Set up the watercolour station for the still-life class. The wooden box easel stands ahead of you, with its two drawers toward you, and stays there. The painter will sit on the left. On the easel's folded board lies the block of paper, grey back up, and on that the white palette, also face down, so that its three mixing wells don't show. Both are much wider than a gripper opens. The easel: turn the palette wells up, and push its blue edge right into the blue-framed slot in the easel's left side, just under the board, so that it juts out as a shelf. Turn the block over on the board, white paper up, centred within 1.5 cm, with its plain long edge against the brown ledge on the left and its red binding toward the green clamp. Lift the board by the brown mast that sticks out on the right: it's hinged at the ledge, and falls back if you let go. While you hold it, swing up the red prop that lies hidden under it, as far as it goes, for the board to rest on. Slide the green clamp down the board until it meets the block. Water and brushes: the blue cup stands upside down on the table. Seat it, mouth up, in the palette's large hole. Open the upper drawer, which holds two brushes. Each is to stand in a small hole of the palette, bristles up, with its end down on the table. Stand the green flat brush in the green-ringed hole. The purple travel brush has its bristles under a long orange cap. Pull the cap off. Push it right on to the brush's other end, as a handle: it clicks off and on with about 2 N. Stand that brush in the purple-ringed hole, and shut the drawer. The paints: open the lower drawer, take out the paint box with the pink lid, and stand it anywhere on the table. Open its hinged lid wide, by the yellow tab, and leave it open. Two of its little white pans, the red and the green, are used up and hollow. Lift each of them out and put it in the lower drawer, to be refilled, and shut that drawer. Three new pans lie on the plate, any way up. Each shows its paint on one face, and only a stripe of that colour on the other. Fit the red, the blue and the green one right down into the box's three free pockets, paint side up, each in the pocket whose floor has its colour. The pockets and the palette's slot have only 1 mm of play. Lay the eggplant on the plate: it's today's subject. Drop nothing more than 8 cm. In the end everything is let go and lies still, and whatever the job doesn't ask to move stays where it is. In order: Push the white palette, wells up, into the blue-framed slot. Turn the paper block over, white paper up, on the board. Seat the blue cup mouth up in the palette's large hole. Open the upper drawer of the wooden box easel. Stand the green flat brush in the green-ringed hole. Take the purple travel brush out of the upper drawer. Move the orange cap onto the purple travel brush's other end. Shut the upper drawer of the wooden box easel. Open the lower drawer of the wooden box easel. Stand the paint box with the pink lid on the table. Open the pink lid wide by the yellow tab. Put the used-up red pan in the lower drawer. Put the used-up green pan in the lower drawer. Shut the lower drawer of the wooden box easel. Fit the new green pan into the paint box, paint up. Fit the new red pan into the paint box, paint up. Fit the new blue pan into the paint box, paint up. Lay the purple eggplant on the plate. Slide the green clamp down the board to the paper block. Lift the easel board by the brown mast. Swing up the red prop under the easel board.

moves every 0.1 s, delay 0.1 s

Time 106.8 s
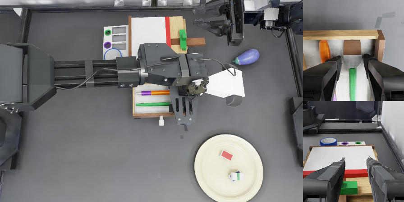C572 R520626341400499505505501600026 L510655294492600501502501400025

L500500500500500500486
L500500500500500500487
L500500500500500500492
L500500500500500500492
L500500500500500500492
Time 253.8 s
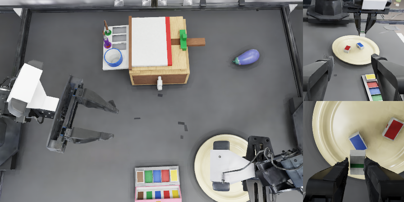C572 R548653248491600496512505599018 L480618274598510484485488402046

R491493505494509511500 L527494498501495485500
R490493505493509512500 L526494499503493485500
R489493505492511514500 L529494500506490484500
R487491506491513515500 L536496498505491485500
R487492505491512514500 L539499497503494489500
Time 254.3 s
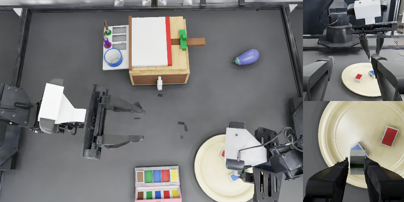C572 R545650250473596489523517596018 L492619273599491493493497400046

R489493505492510512500 L535500500502496493500
R488492505492511514500 L521496501501497495500
R486491507490513515500 L508494501500499497500
R485490507489513517500 L501492499
R484490509489514517500 L500491499
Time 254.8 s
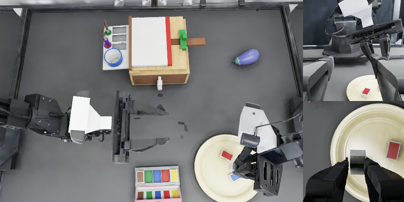C572 R541647253451586484533535587018 L503621273599485498498499400046

R483490508489514516500 L499491500
R481490508489513516500 L499491499
R479487508488512517500 L499492500
R479485509487512517500 L499492500
R481486510487512516500 L500494500
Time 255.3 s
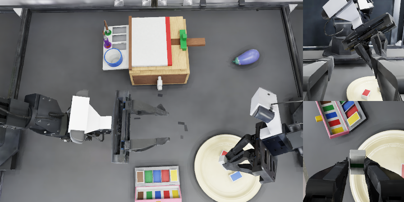C572 R534642256429568483538559572018 L503620273599484498498499400046

R482487510487511516500 L500497500
R483489510487511516500
R483489511486511516500
R483489511486511515500
R482488512486510515500
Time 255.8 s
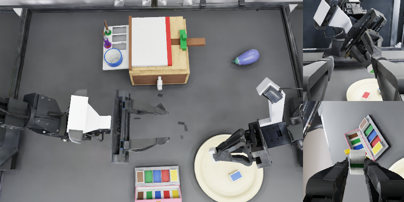C572 R526635261410542485530582548018 L503619272599483498497499400046

R482489512486510515500
R482489513486509516500
R481488512486509517500
R481488513486508517500
R479488512486507517500
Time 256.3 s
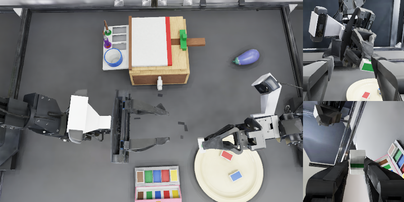C572 R519630266402516492514596525018 L503619272599483498497499400046

R478486512487506518500
R483489508492504513500
R486490508493504512500
R487491508492503512500
R487491508493503513500
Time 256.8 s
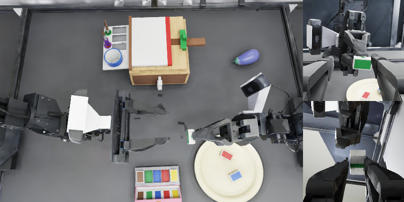C572 R514626269400495497495599510018 L503619272599483498497499400046

R490493506495502509500
R492493505496502508500
R494493506496502509500
R494492506495502510500
R494492507495502510500
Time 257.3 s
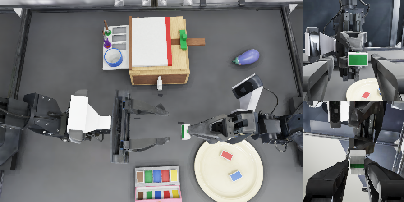C572 R511623271402482501482598503018 L503619272599483498497499400046

R495493506496501508500
R496495505498501506500
R497497503499501503500
R497498502
R497499501
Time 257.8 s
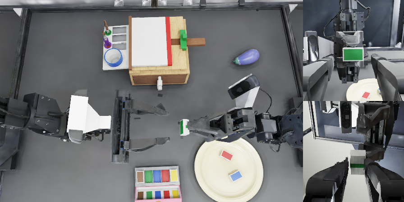C572 R511621273403475503475597500018 L503619272599483498497499400046

R497499501
R497499500
R498499500
hold
hold
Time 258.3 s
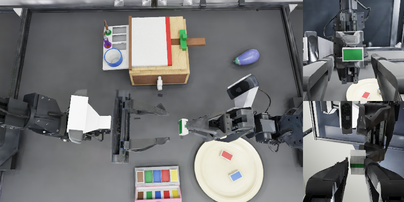C572 R510621273403475503475597500018 L503619272599483498497499400046

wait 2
L505502500
L510503499
L512505499
L510506499
L509505498
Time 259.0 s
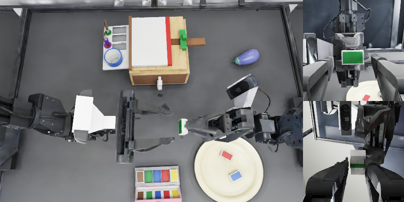C572 R510621273403475503475597500018 L506619272598483498497499400046

L509506498
L509505498
L507504499
L506503498
L506503498
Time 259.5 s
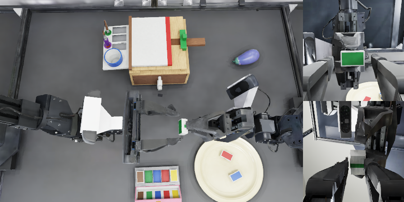C572 R510621273403475503475597500018 L509620272598483498497499400046

L505503497
L503503498
L502503499
L501502499
L501502499
L501502499
L501503499
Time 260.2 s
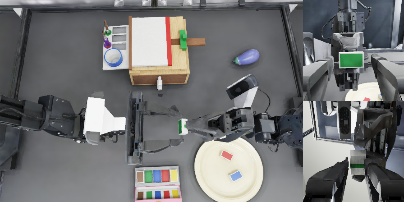C572 R510621273403475503475597500018 L510620272599483497497499400046

hold
hold
L500500500501500500495
L500500499501500500495
L500500500500500500490
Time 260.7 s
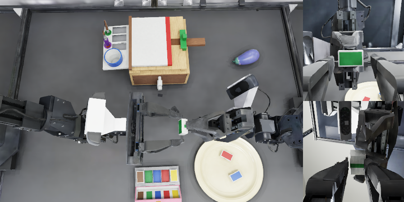C572 R510621273403475503475597500018 L510621272599483497497499400044

L500499500500500500490
L500500500500500500490
L500499500500500500490
L500499500500500500490
L500499500500500500490
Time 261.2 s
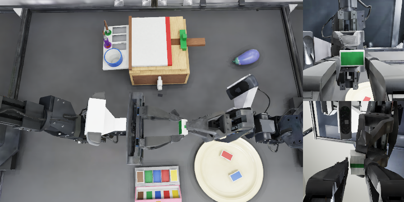C572 R510621272403475502475597500018 L510621272599483498498499400029

L500500500500500500495
L500499500500500500495
L500499500500500500495
L500500500500500500505
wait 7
R500500501500500500516
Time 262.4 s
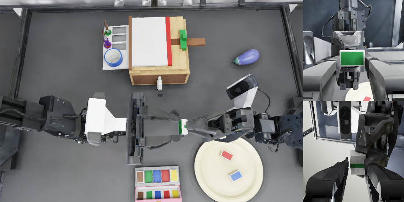C572 R510621272403475502475597500018 L510621272599483498498499400029

R500500500500500500516
R500500500500500500511
hold
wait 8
R515504497501499498500 L491501498499501503500
R529507494502497496500 L482501497499501507500
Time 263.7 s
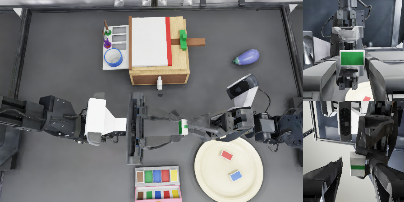C572 R511621273403475503475597500033 L510621272599484498497499400029

R540508492503497495500 L474502495498502510500
R533505492503497496500 L478503497498502508500
R525507486506495492500 L488510494497502512500
R521509480509493486500 L495516491497503517500
R517509476512491483500 L495522488496504522500
